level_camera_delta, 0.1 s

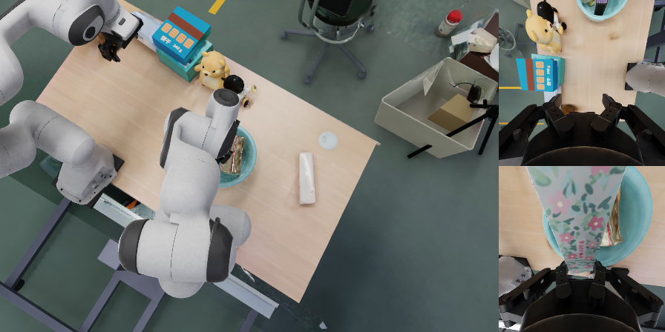R -128 1319 362, -22 94 -24, 88 9 -46, 49. L -371 1147 664, 2 100 1, -53 2 -84, 85. Camera 1468, 0 97 25, 100 0 0

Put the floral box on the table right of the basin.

R506496491500501497460
